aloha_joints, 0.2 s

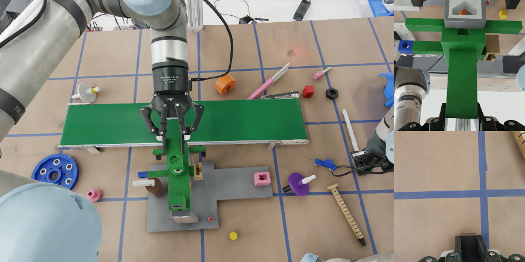R joints 58 -76 126 -128 -99 -212, 376 -506 20, -28 -2 -96, 0 100 -2, 21. L joints -107 -124 -62 -147 75 -10, 364 45 307, -90 0 -43, 2 -100 -3, 33. Camera 179 -22 807, 41 3 -91, -2 -100 -5
[-1.874, -2.156, -1.076, -2.573, 1.305, -0.169, 0.38, 1.006, -1.332, 2.207, -2.235, -1.730, -3.702, 0.24]

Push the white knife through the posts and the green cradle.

[-1.876, -2.155, -1.081, -2.570, 1.303, -0.169, 0.00, 1.006, -1.334, 2.207, -2.233, -1.730, -3.702, 0.00]
